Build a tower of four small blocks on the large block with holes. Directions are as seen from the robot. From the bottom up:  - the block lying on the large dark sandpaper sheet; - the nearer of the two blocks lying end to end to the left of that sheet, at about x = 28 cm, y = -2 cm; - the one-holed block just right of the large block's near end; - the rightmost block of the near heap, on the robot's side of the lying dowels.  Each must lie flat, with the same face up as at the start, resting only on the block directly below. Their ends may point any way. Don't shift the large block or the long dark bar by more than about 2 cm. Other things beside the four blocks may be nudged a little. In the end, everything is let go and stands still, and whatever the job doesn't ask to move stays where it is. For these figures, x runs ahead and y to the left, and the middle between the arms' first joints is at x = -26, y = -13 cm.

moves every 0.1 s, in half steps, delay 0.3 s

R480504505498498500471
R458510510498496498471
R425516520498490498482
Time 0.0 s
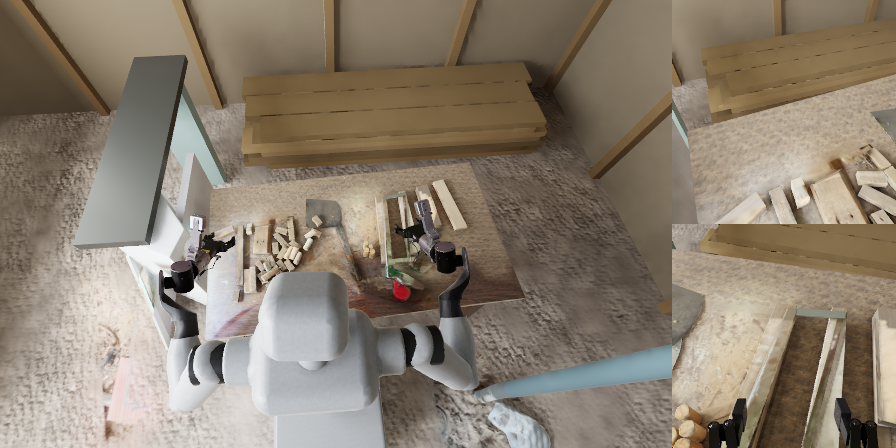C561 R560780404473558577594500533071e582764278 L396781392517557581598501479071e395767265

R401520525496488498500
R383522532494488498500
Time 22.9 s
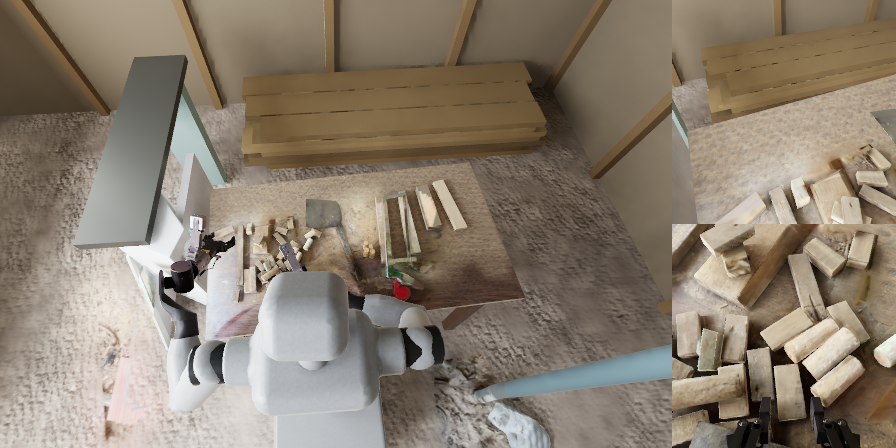C561 R452816376463570561586501551032e553768315 L396781392517557581598501479071e395767265

R500500500500500500484
R500500500500500500490
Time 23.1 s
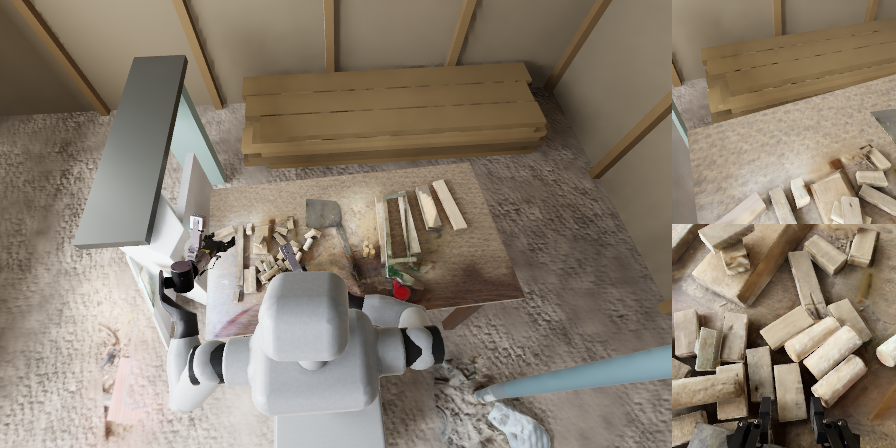C561 R452817376464570561586501551032e553768315 L396781392517557581598501479071e395767265

R500498500500500500494
R500498500500500500494
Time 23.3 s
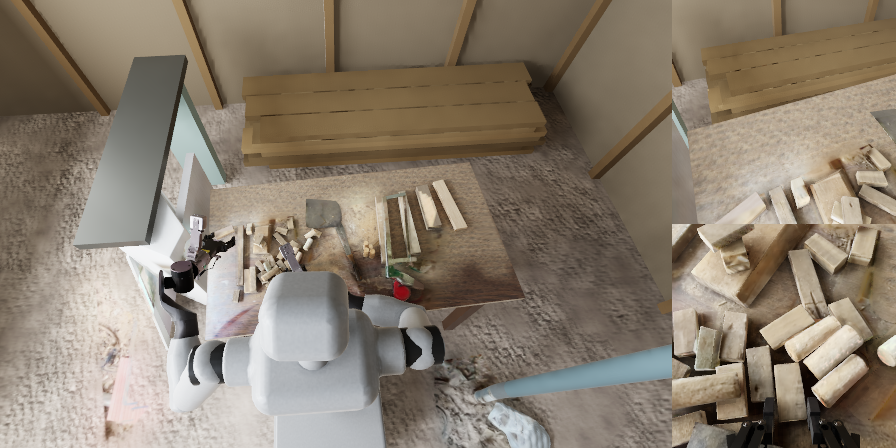C561 R452818376464570561586501551025e553768315 L396781392517557581598501479071e395767265

R500500500500500500494
R500490500500500500504
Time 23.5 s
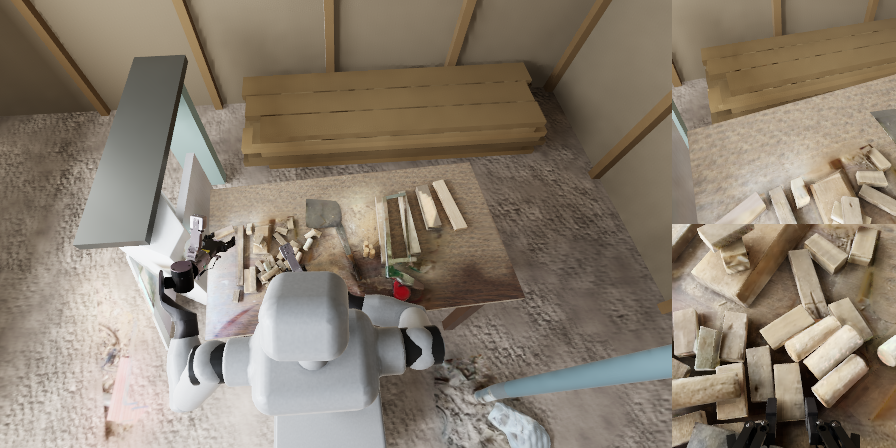C561 R452817376464570561586501551023e553768315 L396781392517557581598501479071e395767265

R500480500
R498458504500496500500
R496444508500492500500
R470434533502488500500
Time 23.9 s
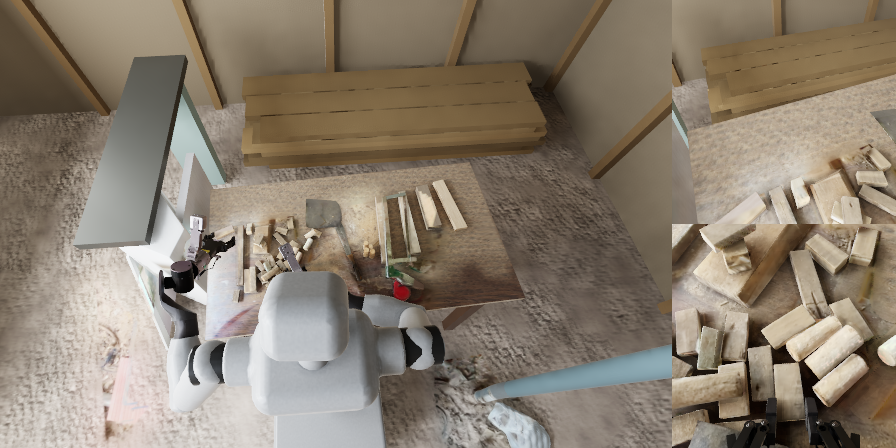C561 R452816376463571561586501551023e553768315 L396781392517557581598501479071e395767265

R444432553502484500500
R423444570502482502500
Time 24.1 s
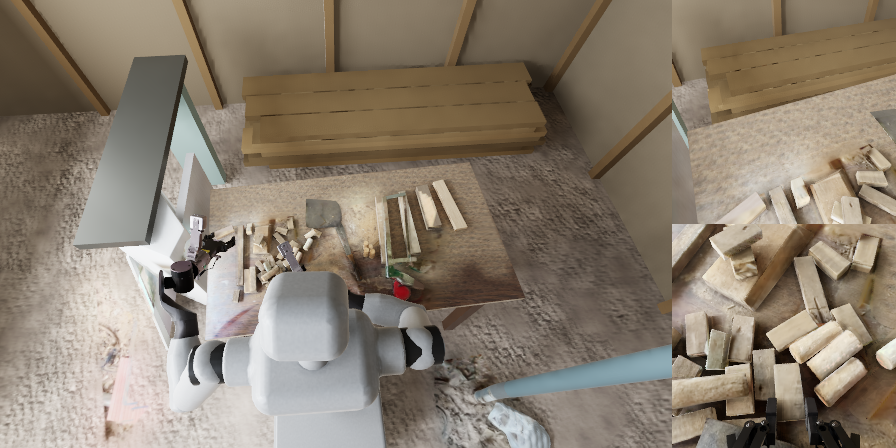C561 R452812376462571559585501553023e553768316 L396781392517557581598501479071e395767265

R419462576502482502500
R420474578502484500500e431454559
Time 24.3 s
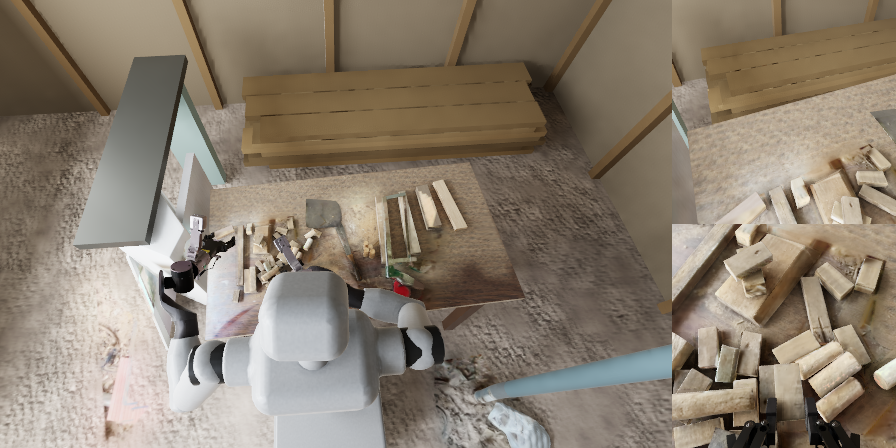C561 R448806379459571557582501558023e551766320 L396781392517557581598501479071e395767265

R419478576504484498500
R437490559502488498500
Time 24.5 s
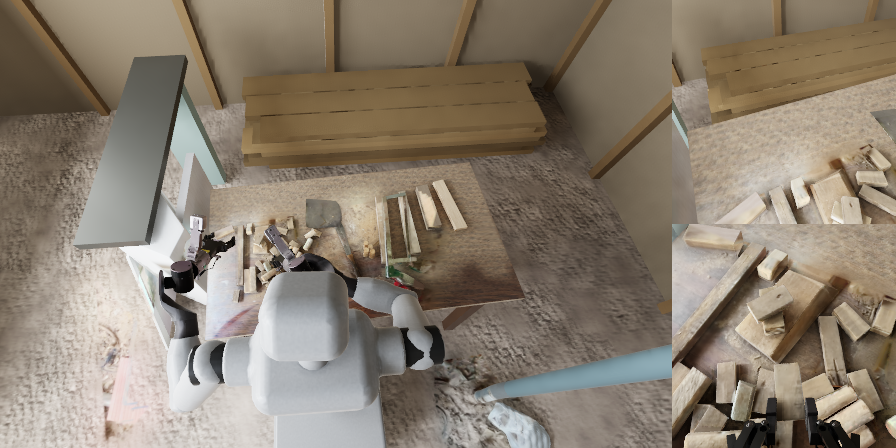C561 R437801387453571553576502565023e543761328 L396781392517557581598501479071e395767265

R456502546502490498500
R479510525
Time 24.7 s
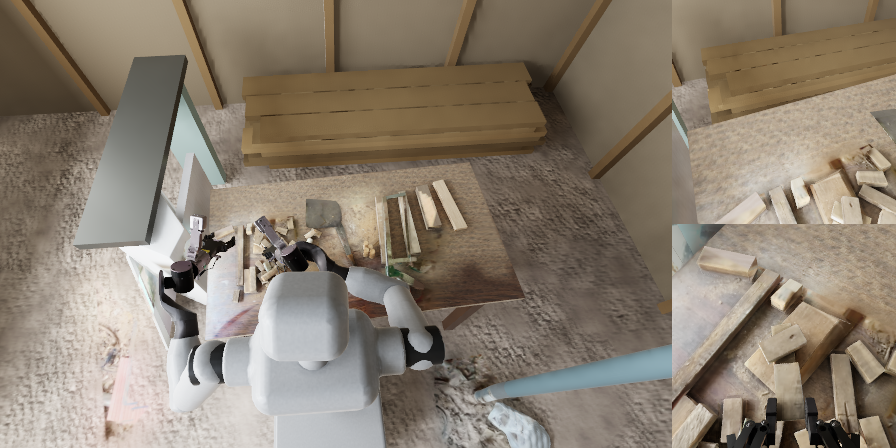C561 R428799394450571550572501569023e536756333 L396781392517557581598501479071e395767265

R496512510
R500508502
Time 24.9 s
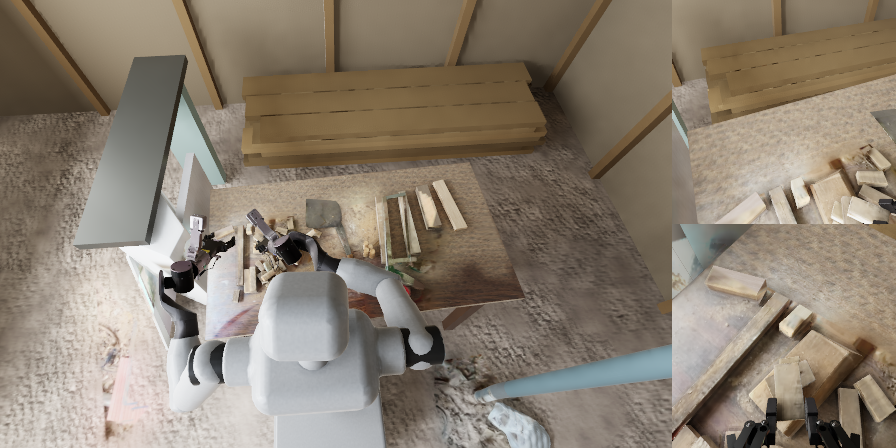C561 R423800399448571548569501572023e531752337 L396781392517557581598501479071e395767265

hold
hold
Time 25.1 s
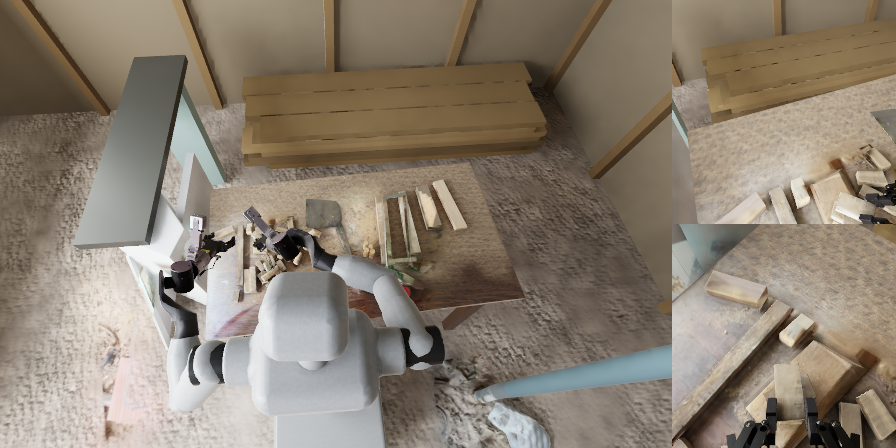C561 R423800400449571549569500572023e530751337 L396781392517557581598501479071e395767265

hold
R500504500
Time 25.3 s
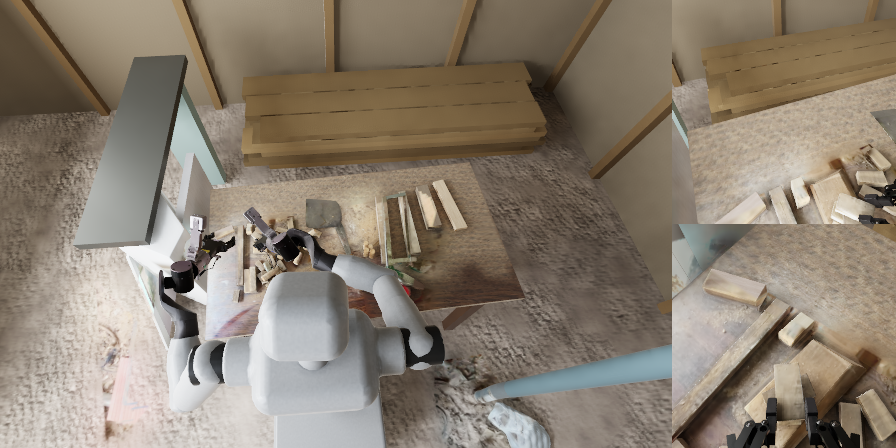C561 R423801400449571549569500572023e530751337 L396781392517557581598501479071e395767265

R500508502
R502510500
R502508500
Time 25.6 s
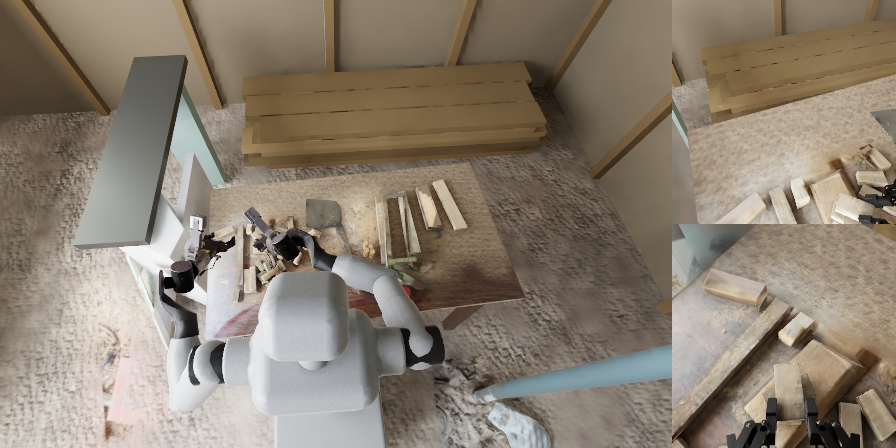C561 R423801400449571549569500572023e530751337 L396781392517557581598501479071e395767265

R500508500
R502506500
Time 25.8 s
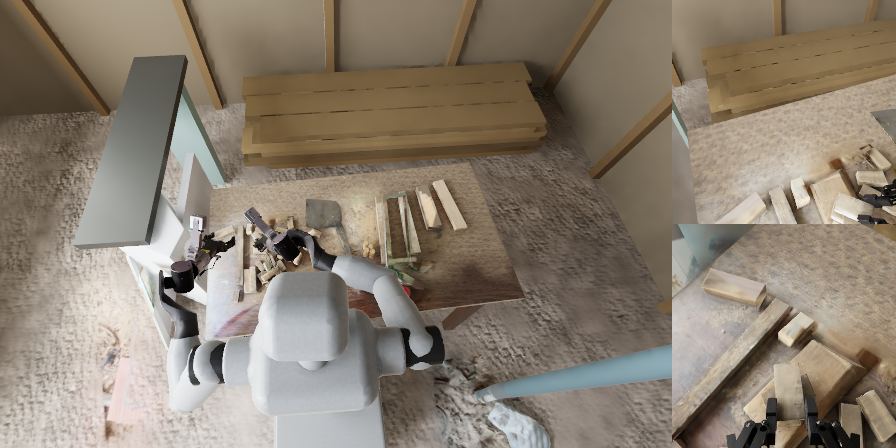C561 R423802400449571549569500572023e530751337 L396781392517557581598501479071e395767265

R500504498500500500518e504492508
R500502498500500500518e504492508
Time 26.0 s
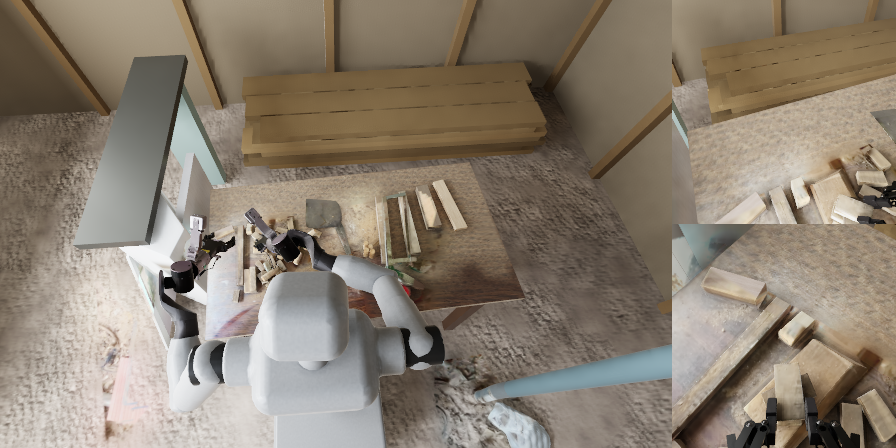C561 R423802400449571549569500573023e530751337 L396781392517557581598501479071e395767265

R504498506502502500513
R504500504
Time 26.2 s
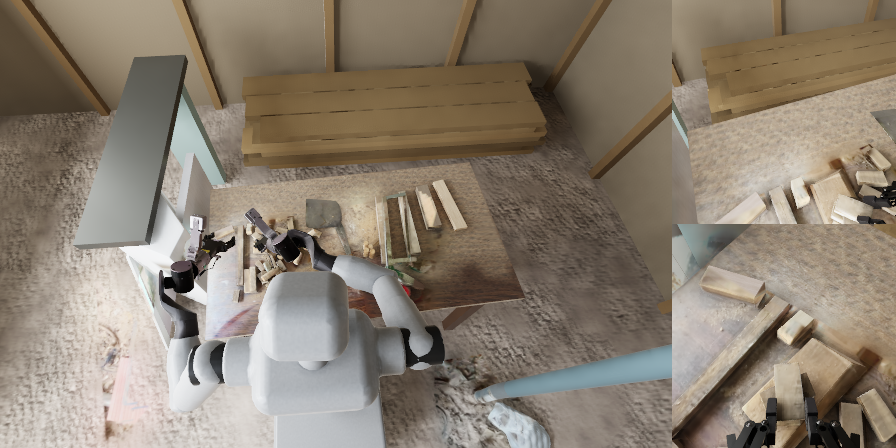C561 R422803400448571548569501573027e530751338 L396781392517557581598501479071e395767265

hold
hold
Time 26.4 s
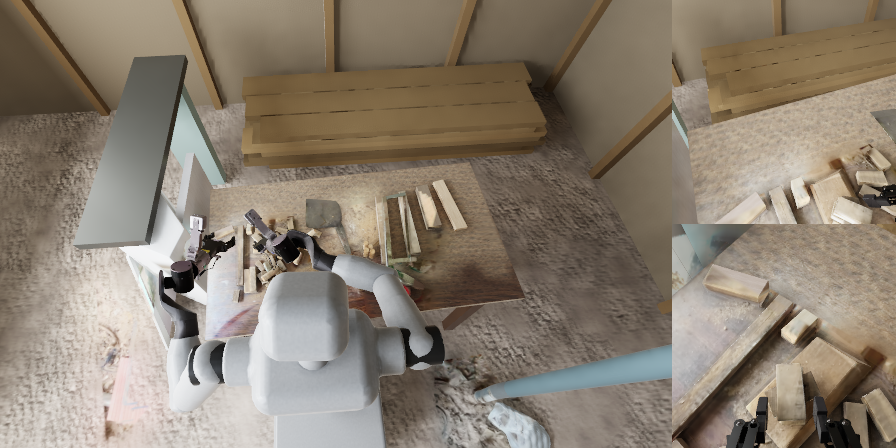C561 R423803400448571549569500573038e530750338 L396781392517557581598501479071e395767265

hold
R500488500
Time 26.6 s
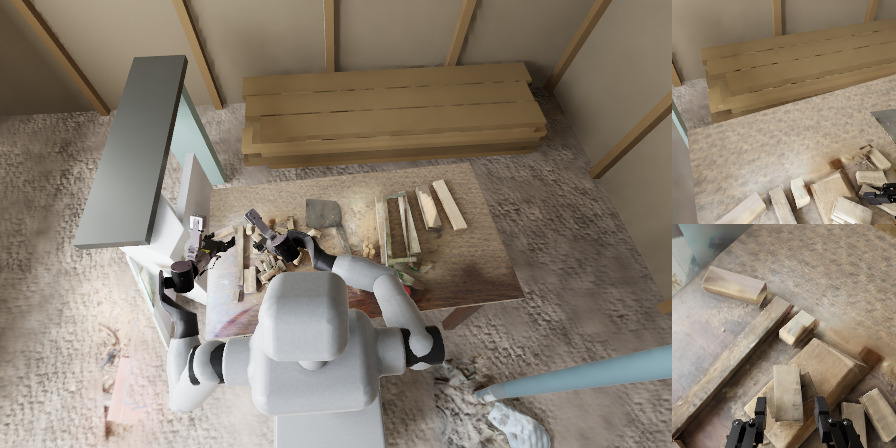C561 R423803400449570549569500572039e530751338 L396781392517557581598501479071e395767265

R500476500
R506464496
R514458489
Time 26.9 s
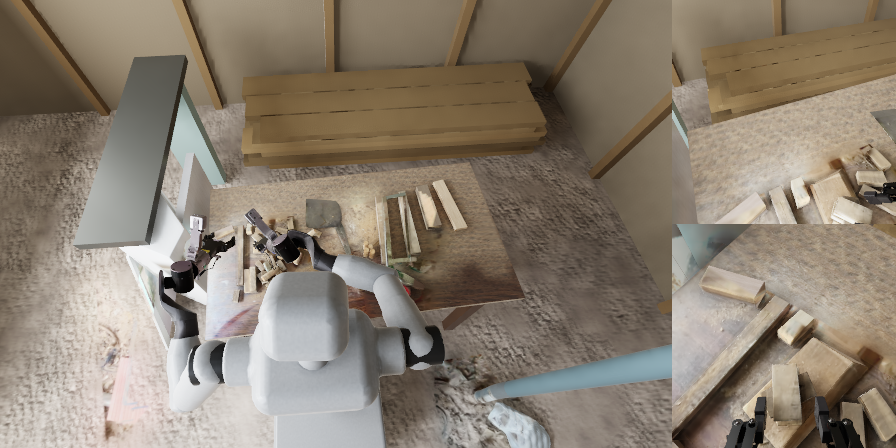C561 R423803400449571549569500572039e530750338 L396781392517557581598501479071e395767265

R535458478
R551464470e560508499
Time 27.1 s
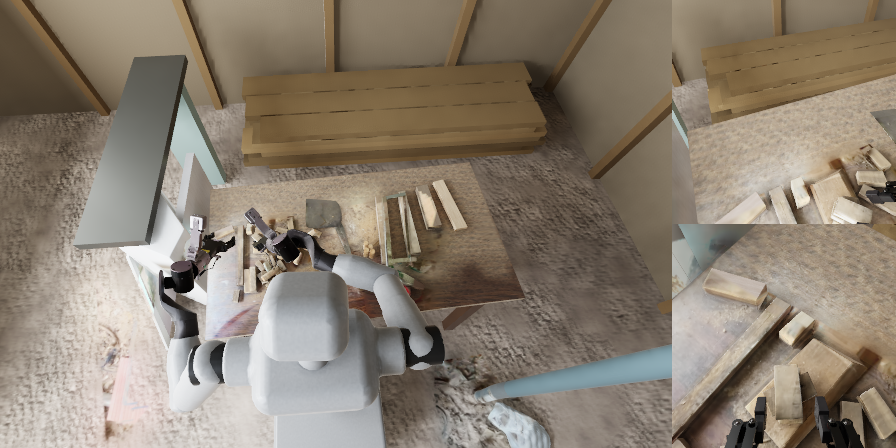C561 R423800400449571549569500572039e531750338 L396781392517557581598501479071e395767265

R553474471e558506497
R545480476
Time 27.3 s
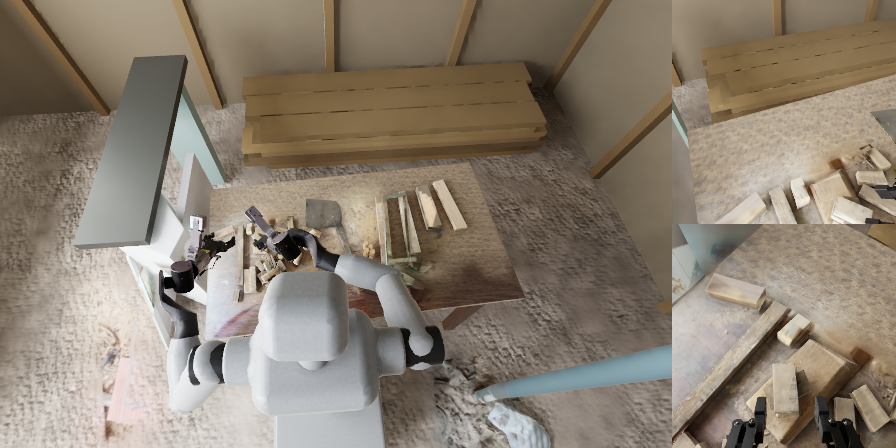C561 R427795397449570549569500572039e535751338 L396781392517557581598501479071e395767265

R525490485
R508498496
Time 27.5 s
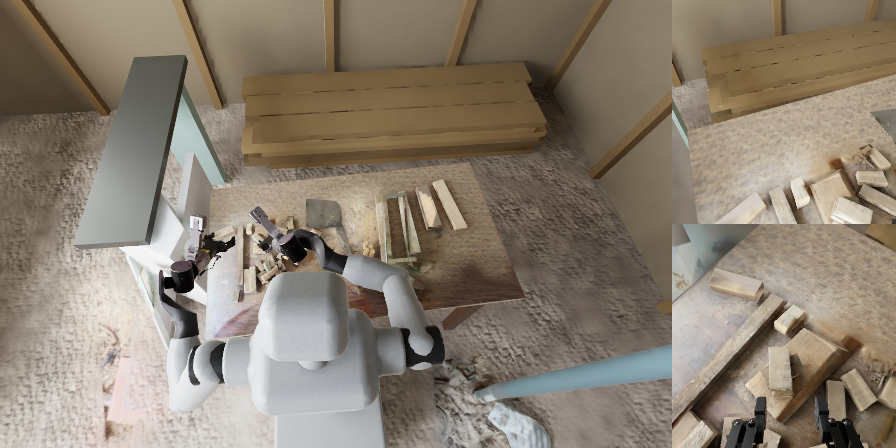C561 R432792395449570549570500572039e541752338 L396781392517557581598501479071e395767265

hold
hold
